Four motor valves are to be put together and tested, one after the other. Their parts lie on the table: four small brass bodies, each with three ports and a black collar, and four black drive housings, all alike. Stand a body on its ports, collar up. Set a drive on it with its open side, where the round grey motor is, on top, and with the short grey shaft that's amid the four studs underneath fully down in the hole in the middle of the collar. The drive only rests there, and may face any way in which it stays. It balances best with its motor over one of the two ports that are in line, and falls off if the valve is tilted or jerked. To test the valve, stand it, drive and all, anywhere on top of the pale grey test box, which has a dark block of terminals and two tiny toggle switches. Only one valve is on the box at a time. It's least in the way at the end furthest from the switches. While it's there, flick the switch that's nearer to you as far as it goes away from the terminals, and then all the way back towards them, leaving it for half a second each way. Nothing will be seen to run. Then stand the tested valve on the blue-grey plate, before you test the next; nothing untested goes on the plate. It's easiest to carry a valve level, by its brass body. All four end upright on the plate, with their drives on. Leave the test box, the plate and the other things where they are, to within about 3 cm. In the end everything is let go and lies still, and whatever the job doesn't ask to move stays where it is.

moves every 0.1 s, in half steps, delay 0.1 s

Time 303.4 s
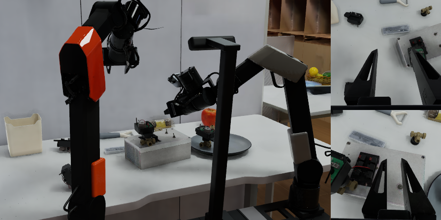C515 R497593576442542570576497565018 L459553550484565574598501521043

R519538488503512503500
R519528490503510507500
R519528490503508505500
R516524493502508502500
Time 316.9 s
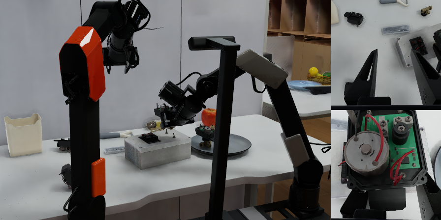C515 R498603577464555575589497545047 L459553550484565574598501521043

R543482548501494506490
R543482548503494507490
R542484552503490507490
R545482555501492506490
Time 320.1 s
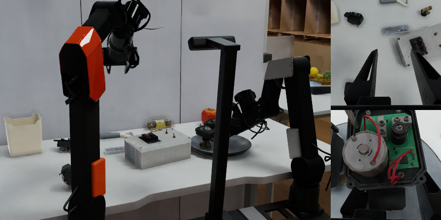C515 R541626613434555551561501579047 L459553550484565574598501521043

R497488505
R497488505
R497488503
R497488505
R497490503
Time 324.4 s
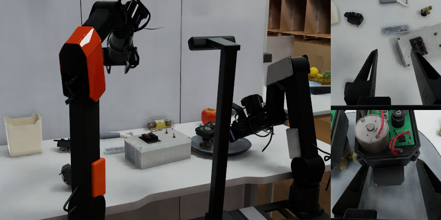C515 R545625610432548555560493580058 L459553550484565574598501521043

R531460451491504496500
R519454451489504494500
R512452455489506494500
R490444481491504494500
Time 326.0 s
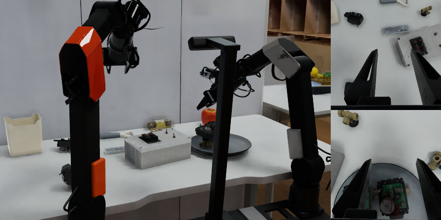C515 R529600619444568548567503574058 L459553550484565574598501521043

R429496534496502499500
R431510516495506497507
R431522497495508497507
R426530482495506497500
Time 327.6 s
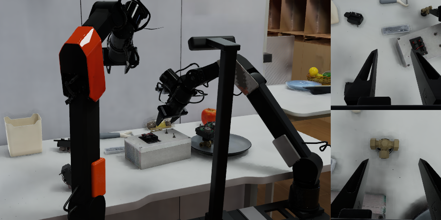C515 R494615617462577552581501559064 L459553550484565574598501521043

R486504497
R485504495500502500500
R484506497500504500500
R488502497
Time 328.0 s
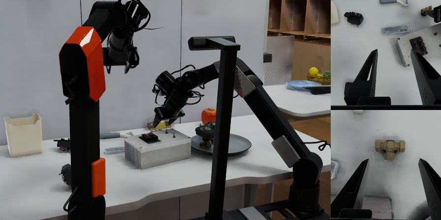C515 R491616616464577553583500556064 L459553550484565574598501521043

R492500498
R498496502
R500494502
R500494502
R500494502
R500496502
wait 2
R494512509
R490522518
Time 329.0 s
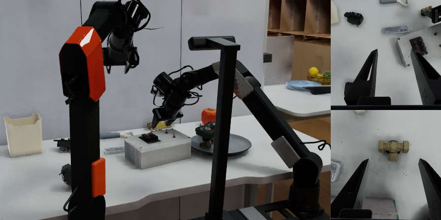C515 R490617616464577553583500556064 L459553550484565574598501521043

R488526520500502500500
R492526519
R494514511
R494510511
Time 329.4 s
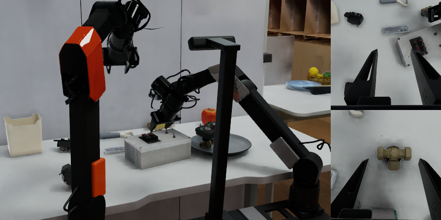C515 R488621619465577553583500555064 L459553550484565574598501521043

R494510511
R494514511
R496514511
R496514511
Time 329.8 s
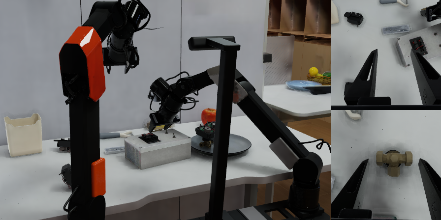C515 R487623620465577554584500555064 L459553550484565574598501521043

R496510509
R497506505500500500490
R498502502500500500490
R498502502500500500493
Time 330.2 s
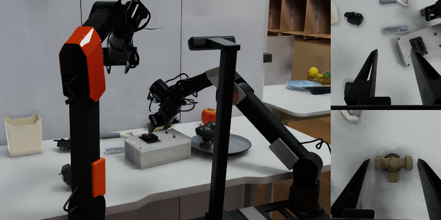C515 R487624622465576554584500554061 L459553550484565574598501521043

R500502500
hold
hold
hold
R500500500500500500479
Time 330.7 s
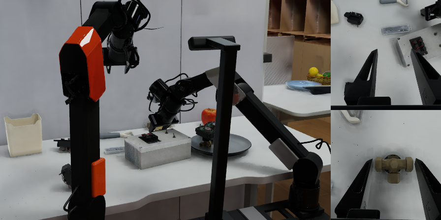C515 R487624622465576554584500554054 L459553550484565574598501521043

R500500500500500500479
R500500500500500500487
R500500500500500500487
R500500500500500500487
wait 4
R499476494
R497454487500502502490
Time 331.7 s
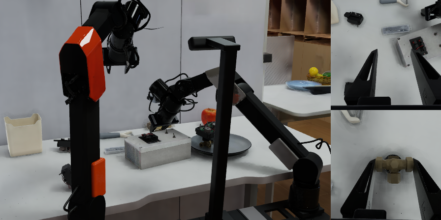C515 R487624622465576554584500554047 L459553550484565574598501521043

R494426462499506506490
R488402442501510515490
R491394420501508516490
R496398413500508518490
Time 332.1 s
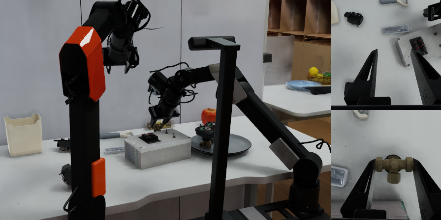C515 R487613614466577554587504549047 L459553550484565574598501521043

R509410410498510518490
R516418407499512516490
R528438418497510512490
R534454430496508507490
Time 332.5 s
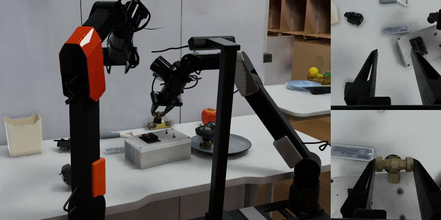C515 R489598597463575555590514541047 L459553550484565574598501521043

R542464439497508505490
R551480452498508500490
R563492456497506497490
R568504461495506493490
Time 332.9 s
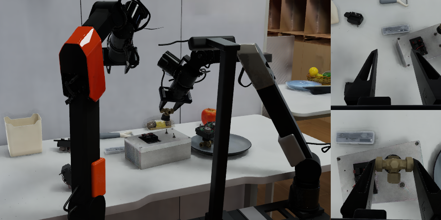C515 R498593587465576555592517535047 L459553550484565574598501521043

R569514472496506491490
R568522478498506489490
R569526482499506487490
R568528480497506487490
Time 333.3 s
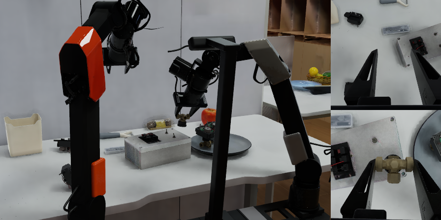C515 R510596582473579554594512531047 L459553550484565574598501521043

R566528479498506489490
R566528478499506487490
R557526461500510490490
R550524449504514491490
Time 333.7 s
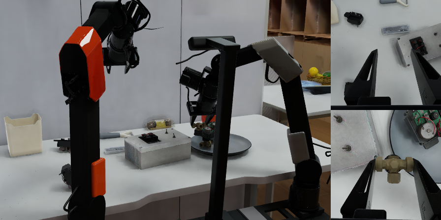C515 R524604577484583554597503524047 L459553550484565574598501521043

R533518452506508493490
R498518453505504497490
R470520449506506501490
R455524443508504500490
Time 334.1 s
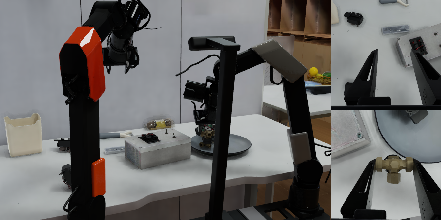C515 R529607570491582557599499517047 L459553550484565574598501521043

R452534447508502500490
R455534453506500501490
R460532459506500501490
R471520471
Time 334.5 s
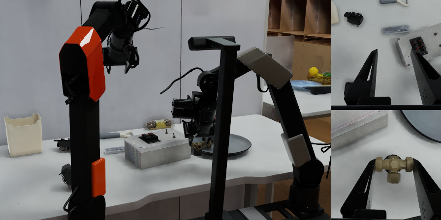C515 R520614559493579561599499513047 L459553550484565574598501521043

R480520479
R487520485503500503490
R488522487
R490522488
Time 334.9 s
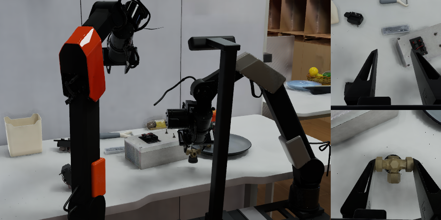C515 R517619555492578562599500512047 L459553550484565574598501521043

R493514492
R495510497
R497510497
R497514497
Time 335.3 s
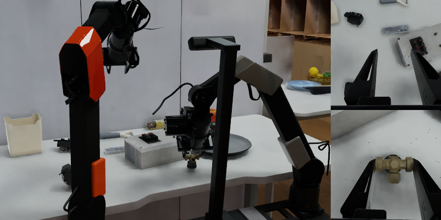C515 R516622554493578562599499513047 L459553550484565574598501521043

R497512497502502500490
R498508498
R498504500
R498504500500500500508
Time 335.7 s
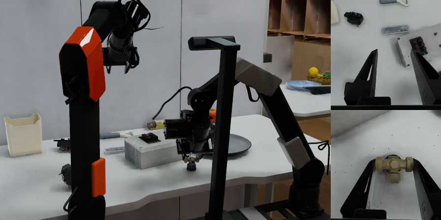C515 R516624553493577563599500512047 L459553550484565574598501521043

R498504500
R498504500502500500518
R498504500502500500518
R498502498500498500512
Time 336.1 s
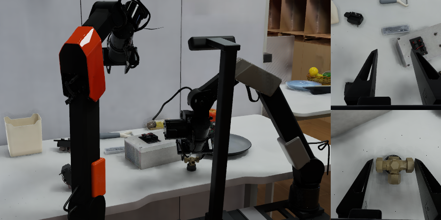C515 R516624553493577563599500512057 L459553550484565574598501521043

hold
hold
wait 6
R501480484
R503460466
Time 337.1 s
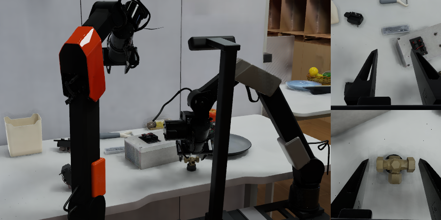C515 R516624553493577563599499512064 L459553550484565574598501521043

R501462467500488492500
R498474479500476482500
R500486492501472478500
R500492498501472478500
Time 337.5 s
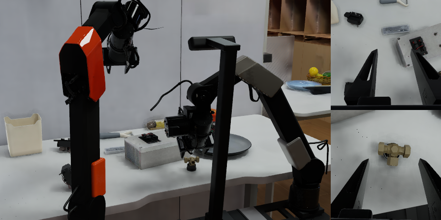C515 R516618548492577563597491523064 L459553550484565574598501521043

R502496498501472476500
R502496498501472476500
R500496498499470475500
R500496498499470475500
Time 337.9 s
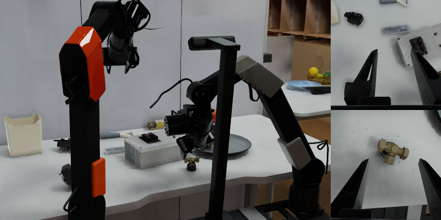C515 R516618547493578562586474543064 L459553550484565574598501521043

R500496500501472478500
R500496500501472478500
R500496500499470477500
R500496500499470477500
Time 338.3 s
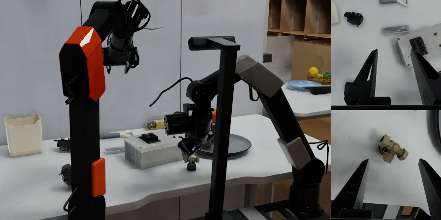C515 R516618547493579561568459561064 L459553550484565574598501521043

R500494500501470478500
R502494502501472478500
R502496502501472478500
R502496502501470478500
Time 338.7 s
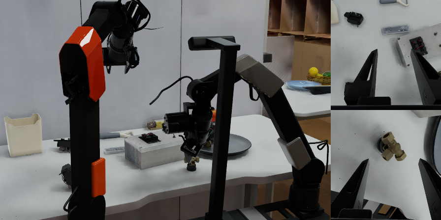C515 R517618546493580560545449573064 L459553550484565574598501521043

R502496500499470477500
R502496502499472477500
R502496502501472478500
R500496502501470478500
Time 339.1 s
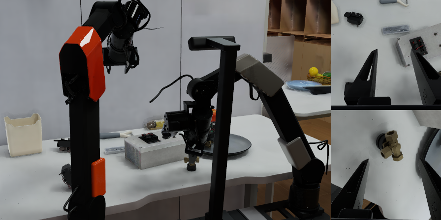C515 R517617546493581559518443580064 L459553550484565574598501521043

R500496502501470478500
R500496502500470480500
R502498502498470479500
R502498502498470479500
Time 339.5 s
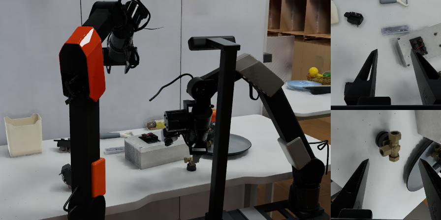C515 R517617546493582558489442581064 L459553550484565574598501521043

R502496502500470480500
R502498502501470478500
R502498502501470478500
R502498502500470480500
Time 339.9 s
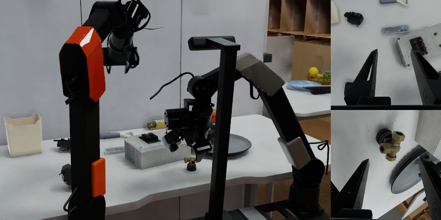C515 R517617546493582556461446575064 L459553550484565574598501521043

R502496502500470480500
R500496502498470479500
R500496502498470479500
R502496502500470480500
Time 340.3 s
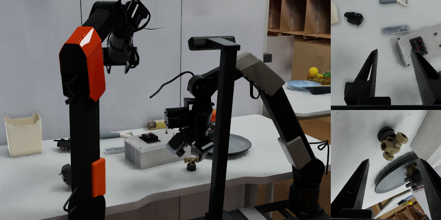C515 R517617546493583555437454562064 L459553550484565574598501521043

R502498502500470480500
R502496502500470480500
R502496502500470480500
R502496502500468482500
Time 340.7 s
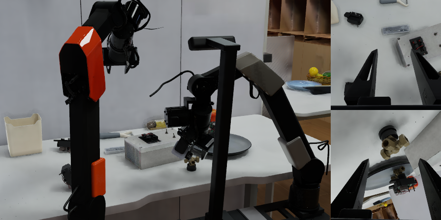C515 R517616546494584554417465545064 L459553550484565574598501521043

R502496502500468482500
R502496502500470482500
R500498502500470480500
R500498502498470479500
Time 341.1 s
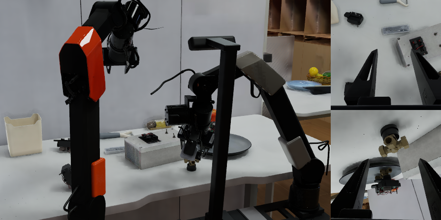C515 R517616546493585553405478523064 L459553550484565574598501521043

R500496502498468479500
R502496502500468482500
R502498502500470482500
R502498502500470482500
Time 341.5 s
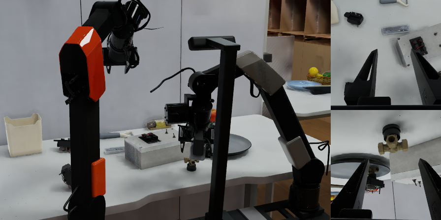C515 R517616546493586551400491501064 L459553550484565574598501521043

R502498502500482490500
hold
hold
hold
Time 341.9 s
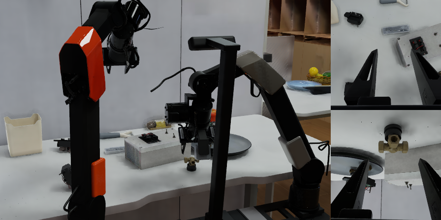C515 R518615546493586551401500487064 L459553550484565574598501521043

hold
R498516510
R497528516
R498534518498500498500
R499530514
R500520510
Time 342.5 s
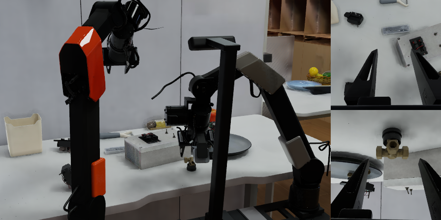C515 R517620549493586550401499487064 L459553550484565574598501521043

R501516506
R501516506
R500516508
R500518508
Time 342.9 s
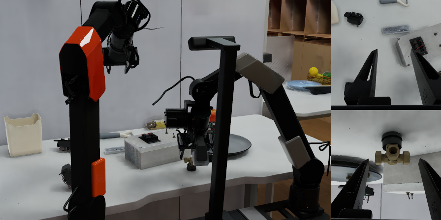C515 R517622550493586550401499487064 L459553550484565574598501521043

R500518508
R500518508
R501512504498500500490
R502506502498500500490
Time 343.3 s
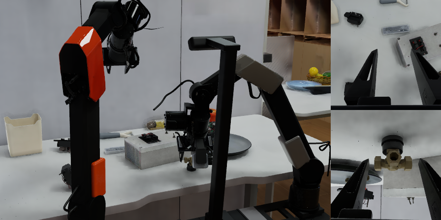C515 R516625552493587550401499488062 L459553550484565574598501521043

R502502500500500500493
hold
hold
hold
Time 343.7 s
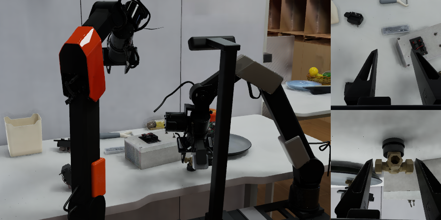C515 R517626552493587549401499488054 L459553550484565574598501521043

hold
R500500500500500500479
R500500500500500500479
R500500500500500500487
R500500500500500500487
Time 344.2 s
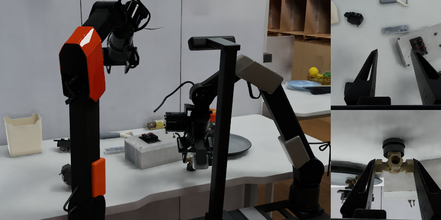C515 R517626552493587549401499488047 L459553550484565574598501521043

R500500500500500500487
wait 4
R495478497497504503490
R489456496494508509490
R475456491488514520490
R470470487484518527490
R468486485481520529490
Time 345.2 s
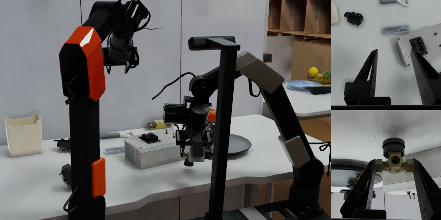C515 R514620550489589544401491495047 L459553550484565574598501521043

R467496485481520529490
R467500485481520529490
R470502485480522526490
R470500485478520526490
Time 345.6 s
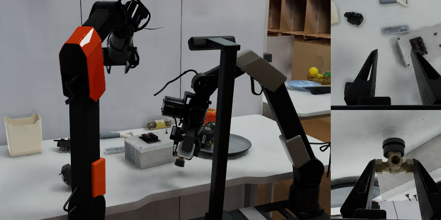C515 R508620546478591534405472512047 L459553550484565574598501521043

R468498485480520526490
R468496485478520526490
R469494481476518526490
R471492483476518526490
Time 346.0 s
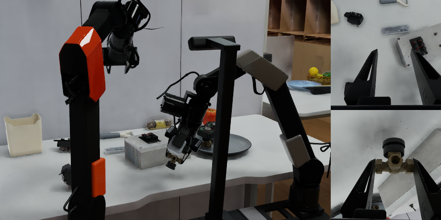C515 R502621543466591524414460530047 L459553550484565574598501521043

R471490483476518526490
R471490483476518526490
R469490483474518525490
R467492485474516525490
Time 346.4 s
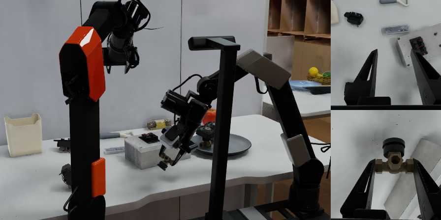C515 R496620539453587513426453549047 L459553550484565574598501521043

R464492486472514525490
R464494488473514523490
R463496490473514523490
R463500492471512522490
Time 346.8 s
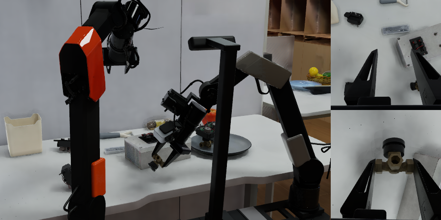C515 R489619535441581502440454565047 L459553550484565574598501521043

R462504494469512522490
R462506498469512522490
R464508498471510520490
R466508499471508520490
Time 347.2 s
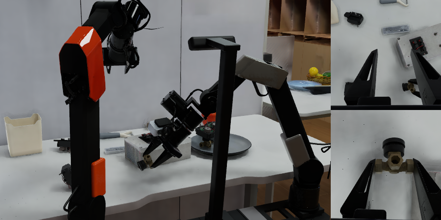C515 R482618534430571492451460578047 L459553550484565574598501521043

R467508501469508522490
R471508502467506521490
R476506505467506519490
R484506507469504520490
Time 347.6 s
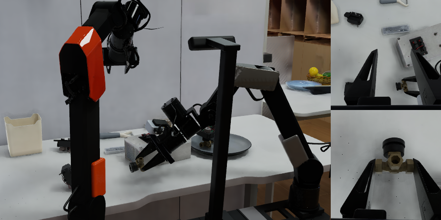C515 R475620533419556480461475589047 L459553550484565574598501521043

R489504506469502522490
R498508508467500519490
R506512510468498518490
R510522510479498514490
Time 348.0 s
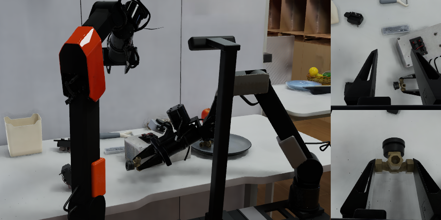C515 R474620533412537469464492593047 L459553550484565574598501521043

R508528510488498508490
R507528504491498504490
R505518503493500505490
R502514502
